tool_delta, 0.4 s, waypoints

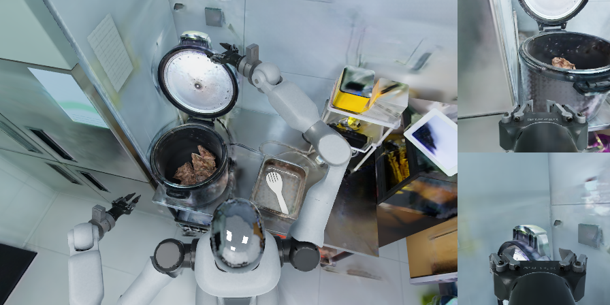R -82 660 912, -68 10 72, 73 10 68, 85. L -453 1089 436, 31 55 77, 93 0 -37, 28. Camera 1374, -2 85 52, 100 2 0

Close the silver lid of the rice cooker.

R504499567503503502501 L500500500500500500501
